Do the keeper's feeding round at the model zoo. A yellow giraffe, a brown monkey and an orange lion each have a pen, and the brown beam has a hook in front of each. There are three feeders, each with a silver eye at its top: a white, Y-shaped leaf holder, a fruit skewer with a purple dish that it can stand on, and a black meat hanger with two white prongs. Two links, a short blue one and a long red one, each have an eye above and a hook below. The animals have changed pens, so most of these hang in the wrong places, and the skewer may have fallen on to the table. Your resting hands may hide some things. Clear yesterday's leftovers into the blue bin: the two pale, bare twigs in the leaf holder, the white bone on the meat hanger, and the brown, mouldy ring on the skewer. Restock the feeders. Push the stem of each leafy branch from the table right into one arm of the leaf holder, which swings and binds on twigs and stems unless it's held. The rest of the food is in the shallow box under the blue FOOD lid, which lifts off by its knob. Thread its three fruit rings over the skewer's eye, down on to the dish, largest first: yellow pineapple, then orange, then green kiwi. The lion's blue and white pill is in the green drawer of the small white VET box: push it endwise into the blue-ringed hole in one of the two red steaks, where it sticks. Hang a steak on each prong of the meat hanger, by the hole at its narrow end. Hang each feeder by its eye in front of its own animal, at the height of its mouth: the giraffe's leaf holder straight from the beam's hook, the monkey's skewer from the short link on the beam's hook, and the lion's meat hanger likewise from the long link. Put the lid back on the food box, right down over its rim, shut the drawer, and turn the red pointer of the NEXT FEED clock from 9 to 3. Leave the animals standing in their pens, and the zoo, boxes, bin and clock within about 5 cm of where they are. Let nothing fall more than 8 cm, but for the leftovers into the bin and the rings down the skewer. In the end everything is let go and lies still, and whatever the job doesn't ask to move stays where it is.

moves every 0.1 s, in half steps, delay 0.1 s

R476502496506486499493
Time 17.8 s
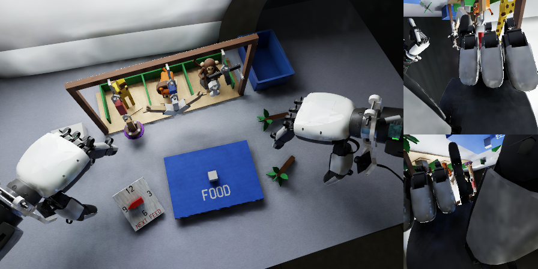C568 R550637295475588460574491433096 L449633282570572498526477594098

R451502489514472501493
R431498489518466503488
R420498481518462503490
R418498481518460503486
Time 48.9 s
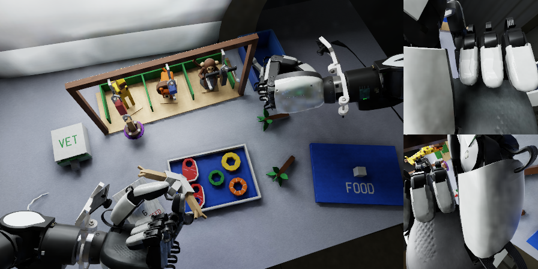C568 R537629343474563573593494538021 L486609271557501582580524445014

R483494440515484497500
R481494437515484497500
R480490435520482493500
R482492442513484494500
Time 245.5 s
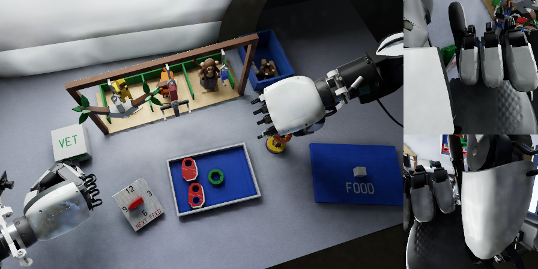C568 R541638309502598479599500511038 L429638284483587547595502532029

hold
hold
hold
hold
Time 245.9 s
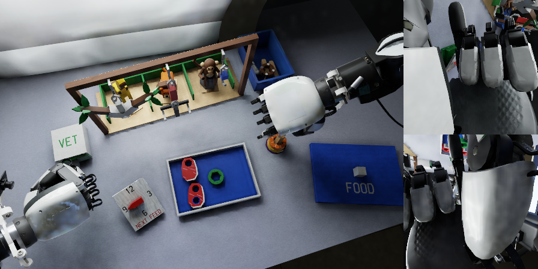C568 R541638309502598479599500511038 L429638284483587547595502532029

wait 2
R500468498
R500436498
R477442494502514500500
R458466486504528501500
R444496473505532497496
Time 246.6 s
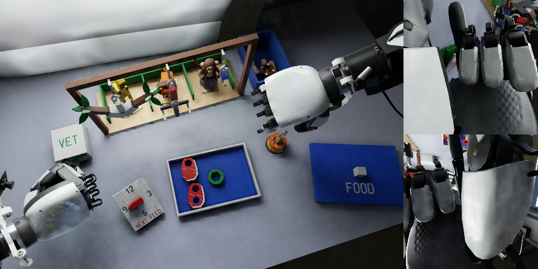C568 R539630309502597478600499504038 L429638284483587547595502532029

R434510461503530496500
R447510468502520498500
R447514468500520498500
R442520465500528498500
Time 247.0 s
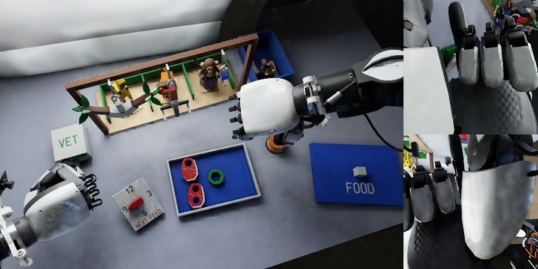C568 R527631303500598478598496483038 L429638284483587547595502532029

R450516472502522498500
R449520460500520500500
R443524457502528500500
R456520463500522500500
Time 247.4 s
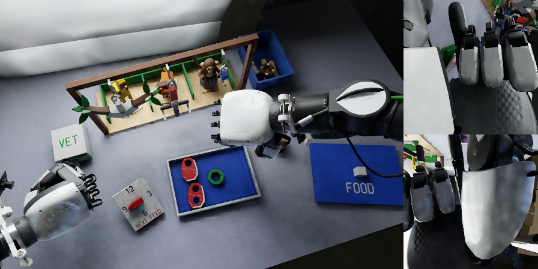C568 R518635299496598481593496463038 L429638284483587547595502532029

R455520457500518502500
R454522461502522502500
R458524462502522502500
R464528465503516505500
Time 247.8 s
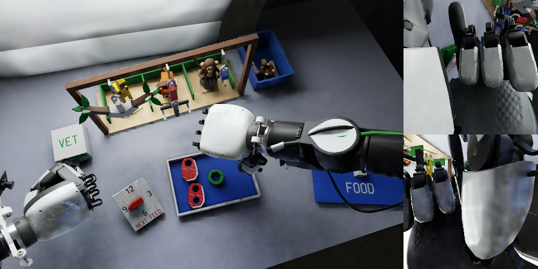C568 R510639292492598481585497448038 L429638284483587547595502532029

R476528475506512503500
R483526481502512502500
R488516486500506502500
R493514493
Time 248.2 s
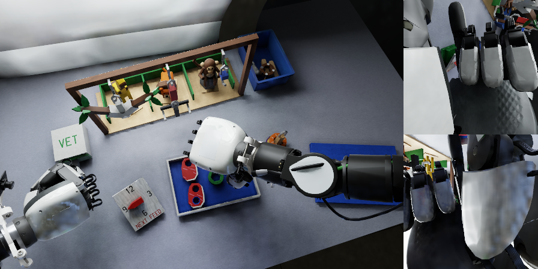C568 R507643290489598484581500442038 L429638284483587547595502532029

R499516496
R500518498
R502518502
R501518504
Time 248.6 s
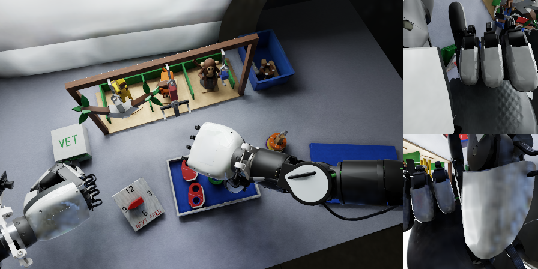C568 R506645288488598483582500443038 L429638284483587547595502532029

R502516502
R502512502
R502506502
hold
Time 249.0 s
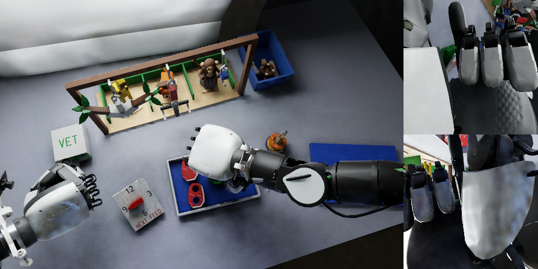C568 R506648289488598483582500443038 L429638284483587547595502532029

hold
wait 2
R500506502
R500512502500502498500
R500512502
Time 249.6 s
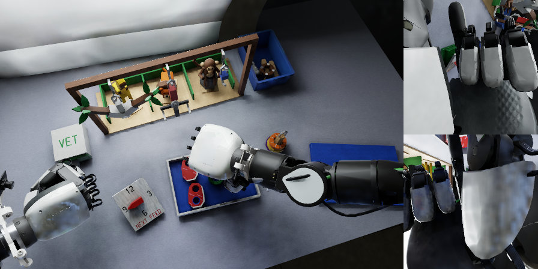C568 R506648289489598484582500442038 L429638284483587547595502532029

R498514498
R498514498
R500514500
R500512500
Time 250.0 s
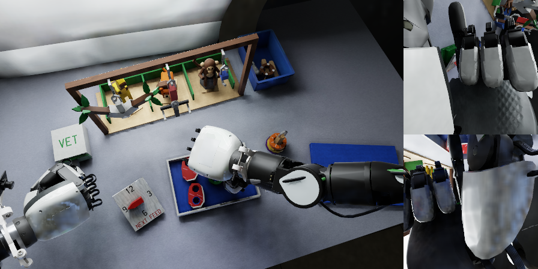C568 R506651289489598484581499442038 L429638284483587547595502532029

R500510500
R500510500
R500510500
R500508500
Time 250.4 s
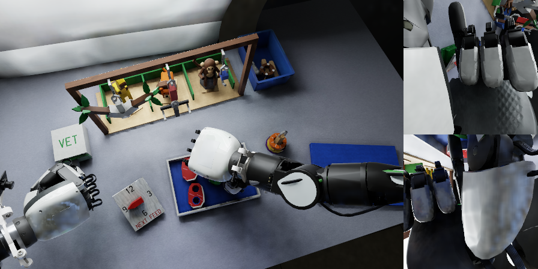C568 R506652289489598484581500442038 L429638284483587547595502532029

R500500500
hold
R500498500
hold
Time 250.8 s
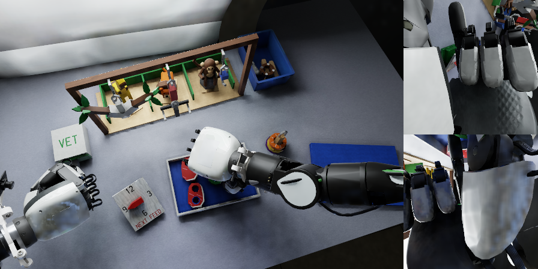C568 R506652289489598484581499442038 L429638284483587547595502532029

R500500500502500500477
R500502500500500500477
R500500498500500500485
R500500498500500500486
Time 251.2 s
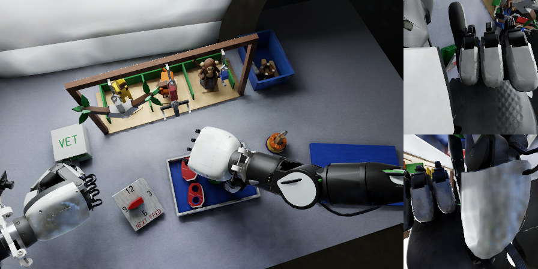C568 R506652289489598484581500441033 L429638284483587547595502532029

R500500500500500500486
hold
R500488498
R498476498
R498456498500498502490
R500438502
R521440520500496502490
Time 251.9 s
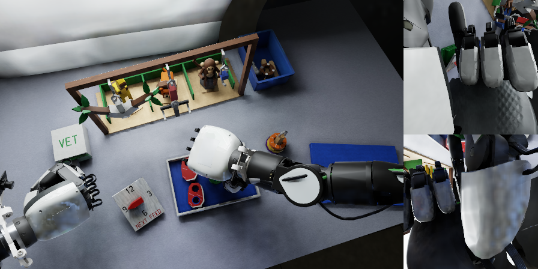C568 R507646289490598484582499442033 L429638284483587547595502532029

R540448534498494500490
R557456545501494496490
R562460550502496498490
R566460551503498494490
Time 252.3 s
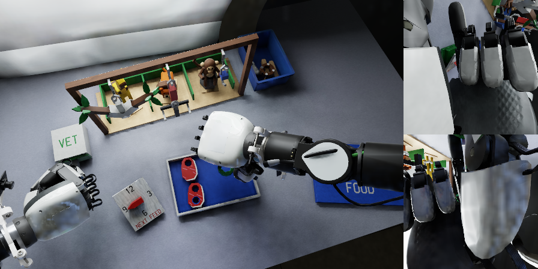C568 R514638293492598481585497447032 L429638284483587547595502532029

R546474537504498501490
R544474535501496504490
R555472535501492506490
R563466534496494509490
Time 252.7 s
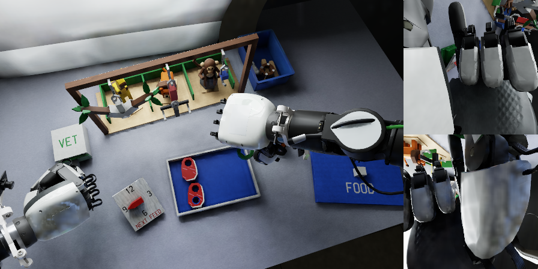C568 R521634299495598483587496452032 L429638284483587547595502532029

R573466544499500504490
R554478537
R542480526504500503490
R539482520501496504490
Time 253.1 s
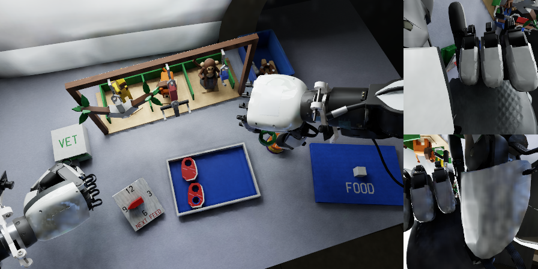C568 R533629305493598483589499454032 L429638284483587547595502532029

R539482518
R539486521502498500490
R533488520
R522490512
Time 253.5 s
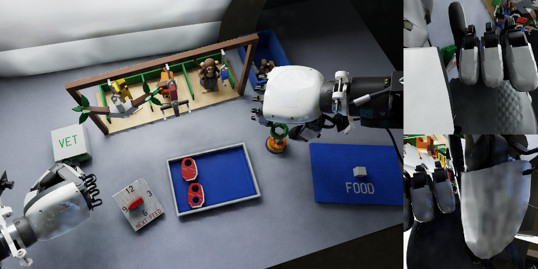C568 R538627308492598483590500456032 L429638284483587547595502532029

R515498509
R509506506500498502490
R507514503
R510516502
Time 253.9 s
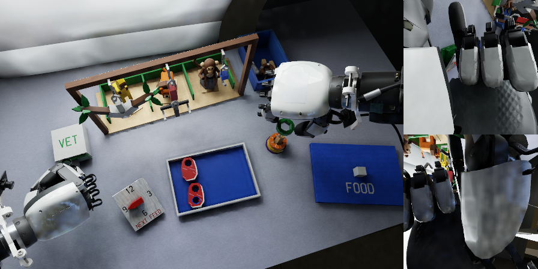C568 R540626309491598483590501457032 L429638284483587547595502532029

R506516501498498500490
R504512501
R502506500
hold
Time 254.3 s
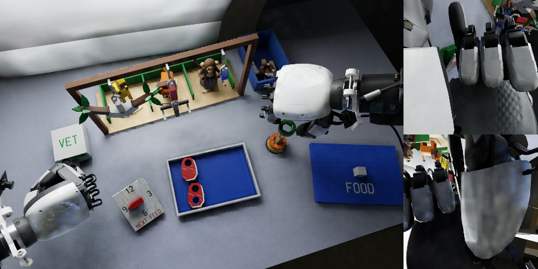C568 R542629309491598483591501457032 L429638284483587547595502532029

hold
hold
R500508500
R500516500
R500520498
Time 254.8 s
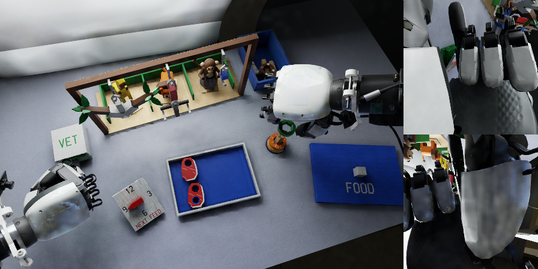C568 R542630310491598483591501458032 L429638284483587547595502532029

R500518498
R500518498
R500518500
R500518498
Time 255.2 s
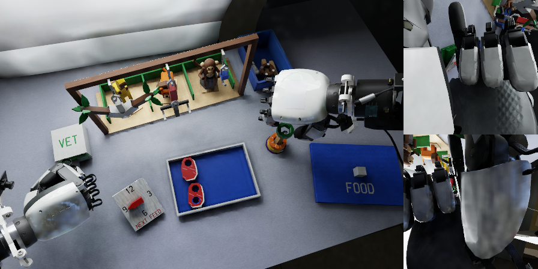C568 R542633310491598483591501458032 L429638284483587547595502532029

R498518498
R498518498
R500518498
R500516498
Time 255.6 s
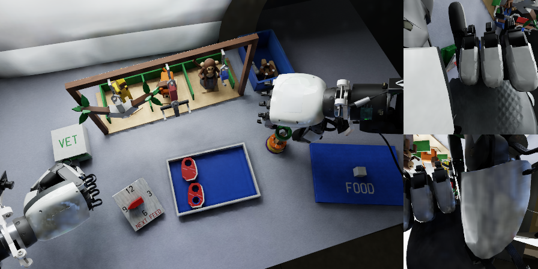C568 R542636309491598483591501458032 L429638284483587547595502532029

R500510498
hold
hold
hold
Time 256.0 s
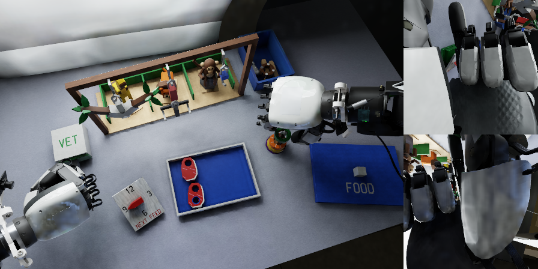C568 R542638309491598482591500458032 L429638284483587547595502532029

R500500502500500498514
R500500502500500498512
R498498500502500500508
R498498500
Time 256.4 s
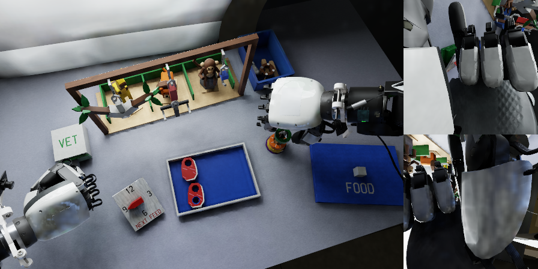C568 R542638309492598483591500458034 L429638284483587547595502532029

hold
hold
hold
hold
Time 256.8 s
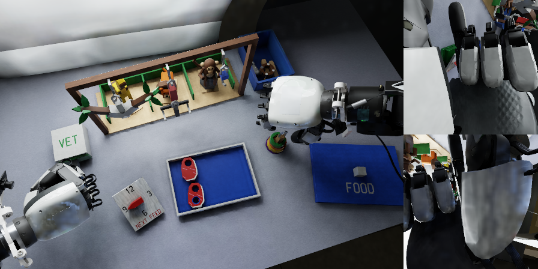C568 R541638309491598483591501458034 L429638284483587547595502532029

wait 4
R500466502
R498432502
R470444496506488503500
R443474489507478505500
R430500473504474503500
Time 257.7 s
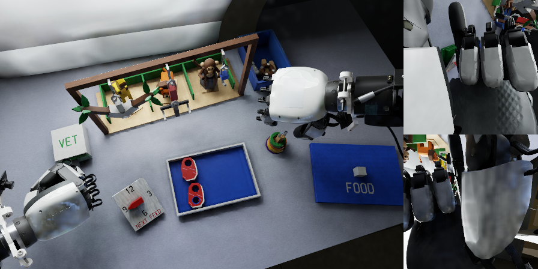C568 R539630309493598483593500462034 L429638284483587547595502532029

R418512468502474502505
R416516470499474504505
R417518474500476502500
R440514483500484502500
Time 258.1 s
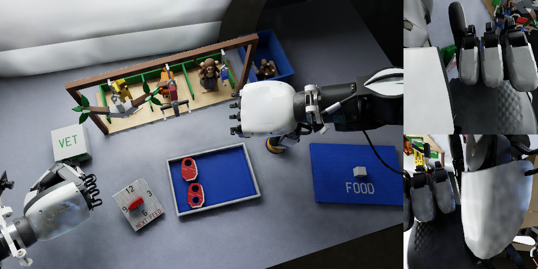C568 R524633302495598483598501479035 L429638284483587547595502532029

R440512483502482502500
R435516480502478500500
R428518480502476500500
R439514480500482502500
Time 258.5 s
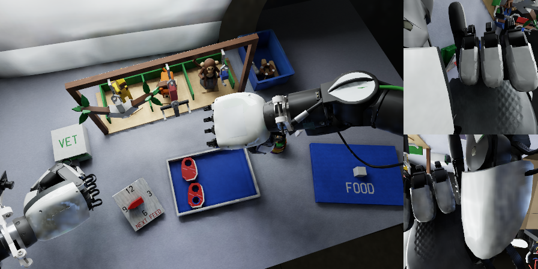C568 R513636300497599484600501491035 L429638284483587547595502532029

R437514476500482500500
R431514475502480500500
R427514476502480500500
R437510476500484502500
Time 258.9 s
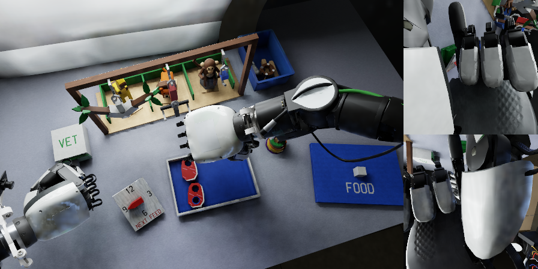C568 R502639296500599485600501503035 L429638284483587547595502532029

R449516480500484500500
R458520484502484498500
R463520489502486498500
R469518490500488500500
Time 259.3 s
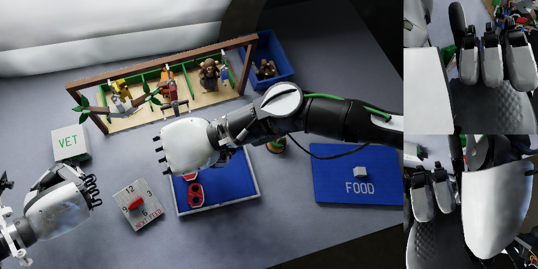C568 R494642293501599486599500513035 L429638284483587547595502532029

R477512492500492500500
R489514496
R498518500
R502520502
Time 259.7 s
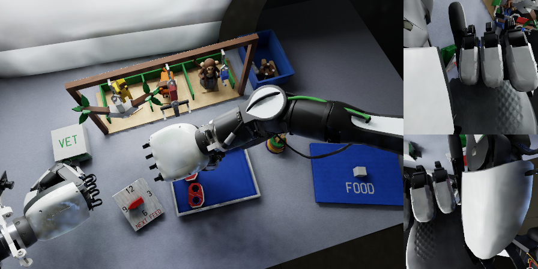C568 R491644291502599487599501517035 L429638284483587547595502532029

R502518502
R500518500
R500518500
R502514500
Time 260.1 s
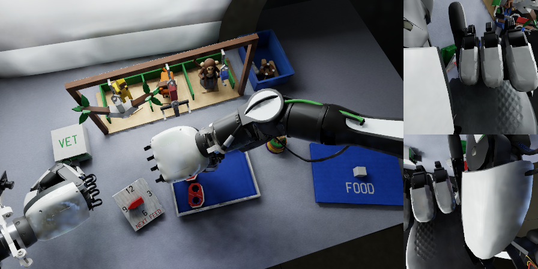C568 R491647291502599487599501517035 L429638284483587547595502532029

R502508500
hold
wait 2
R500508502
R499514504
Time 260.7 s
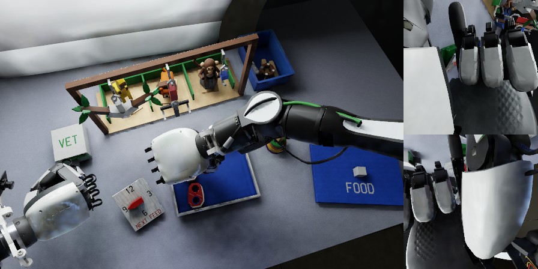C568 R491648291502599487599501517035 L429638284483587547595502532029

R502512502
R502512500
R502512500
R508510501
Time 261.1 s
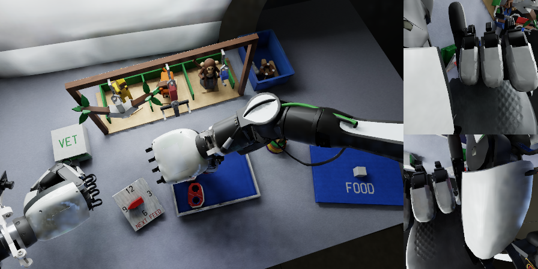C568 R491650292502599487599500517035 L429638284483587547595502532029

R512506502
R510504502
R506504501
R502504500
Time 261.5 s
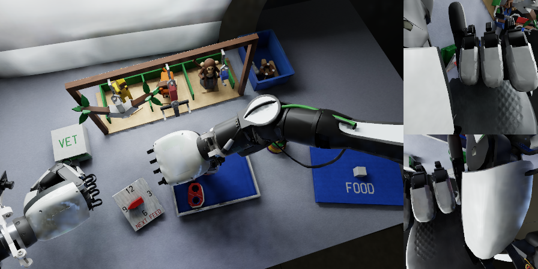C568 R491651291502599486599501517035 L429638284483587547595502532029

R498504500
R498506500
R500510502
R502512500
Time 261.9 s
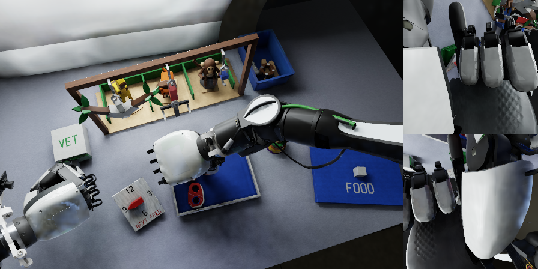C568 R491651291501599486599501517035 L429638284483587547595502532029

R502512500
R502508500
R500500500
hold
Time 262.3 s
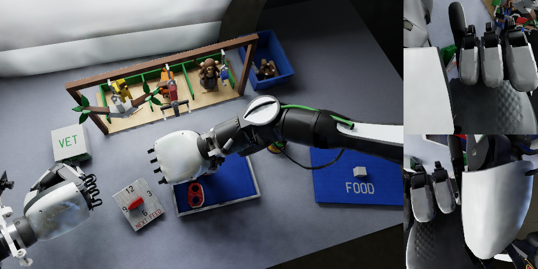C568 R491652292501599486599501516035 L429638284483587547595502532029

hold
hold
R500502500500500500480
R500504500500500500480
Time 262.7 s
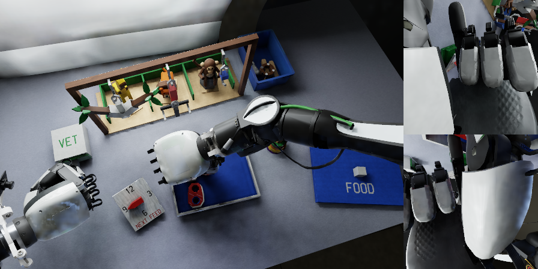C568 R491652292502599486599501516034 L429638284483587547595502532029

R500502500500500500488
R500502500500500500488
R500502500500500500488
hold
R500480500
R502458502
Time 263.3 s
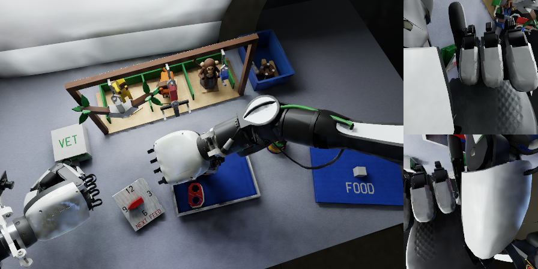C568 R492652292502599486599500516033 L429638284483587547595502532029

R500446508506500503490
R499440516513500507490
R503460517525498509490
R507480518533498510490
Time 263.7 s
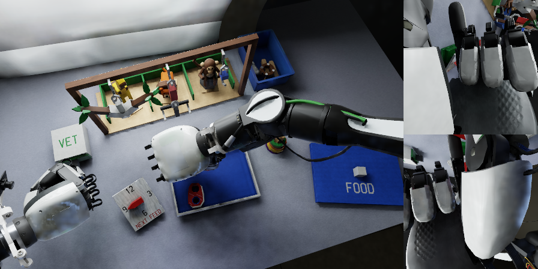C568 R491644294500600496598501518033 L429638284483587547595502532029

R510492514533498508490
R514498513533498508490
R512500514533498508490
R514502513533500508490
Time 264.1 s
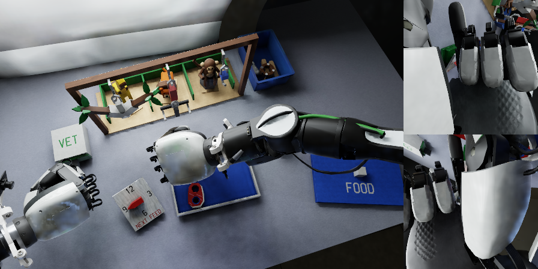C568 R491643298492597523597503522033 L429638284483587547595502532029

R514502515533500508490
R514504511529500507490
R512506510529498507490
R510506510531498508490
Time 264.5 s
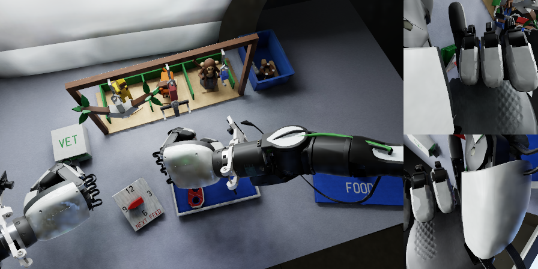C568 R492642303485586549597503525033 L429638284483587547595502532029

R510508512531498508490
R508510512529498509490
R508510514529498509490
R506508513529498509490
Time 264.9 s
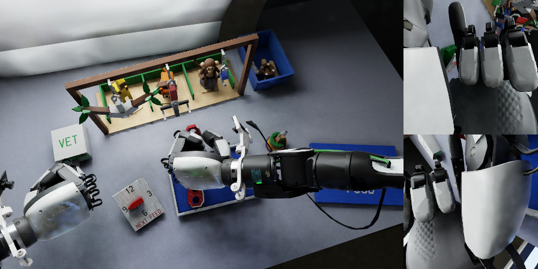C568 R494643307480571567596501528033 L429638284483587547595502532029

R505508515531498510490
R505508517533498510490
R501508516519498508490
R497508514507500505490
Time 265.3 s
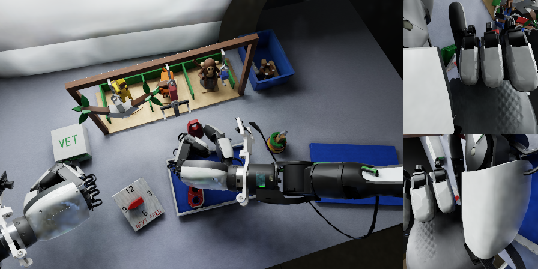C568 R495644310474553581595499531033 L429638284483587547595502532029

R497500518507500503490
R495496517506500503490
R495496517506500503490
R497496518506500503490
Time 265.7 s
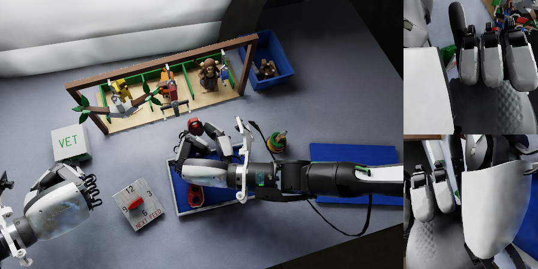C568 R495645313474549583595499531033 L429638284483587547595502532029

R498496512
R499494508
R497494504
R497494504
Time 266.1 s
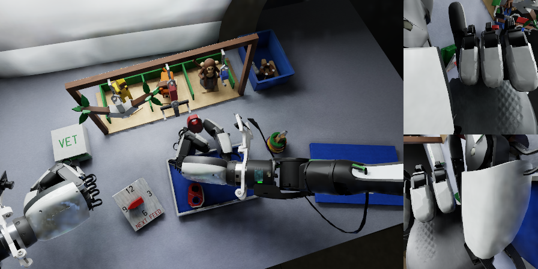C568 R494645314473547584595499531033 L429638284483587547595502532029

R499494504
R499494504
R499496504
R500496502
hold
R494496511498496502490
R488496522494494501490
R490496533
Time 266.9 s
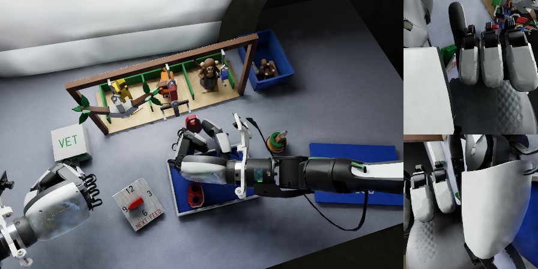C568 R493645315471551581594501534033 L429638284483587547595502532029

R492498533
R491504525
R489506516
R492504511
